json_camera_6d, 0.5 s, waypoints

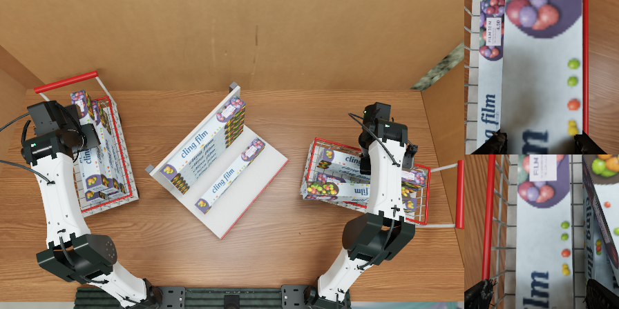R 448 30 856, 50 36 79, -27 93 -25, 59. L -434 -52 829, -16 -15 98, 94 -31 10, 37. Camera 988, 0 -32 -95
{"right": {"position": [0.448, 0.030, 0.856], "rotation": [0.823, 0.087, -0.562, -0.269, 0.930, -0.251], "gripper": 0.059}, "left": {"position": [-0.434, -0.052, 0.829], "rotation": [-0.289, -0.938, -0.191, 0.944, -0.312, 0.105], "gripper": 0.037}}

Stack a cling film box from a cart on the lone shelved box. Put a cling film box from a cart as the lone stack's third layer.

{"right": {"position": [0.446, 0.045, 0.887], "rotation": [0.833, 0.052, -0.551, -0.270, 0.908, -0.322], "gripper": 0.059}, "left": {"position": [-0.434, -0.052, 0.828], "rotation": [-0.288, -0.938, -0.192, 0.944, -0.312, 0.105], "gripper": 0.000}}
